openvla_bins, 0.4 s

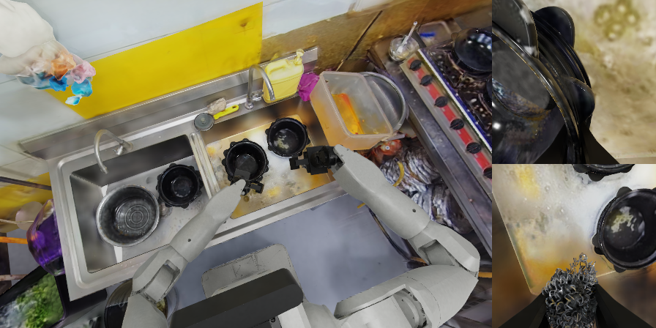R 244 -3 1072, -18 13 98, -15 -98 10, 34. L -28 72 1232, -3 -5 100, -28 96 4, 11. Camera 1312, 0 -30 -95

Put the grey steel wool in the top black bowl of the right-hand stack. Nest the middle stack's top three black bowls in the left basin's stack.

102 79 174 148 144 136 63 128 121 121 131 131 126 0
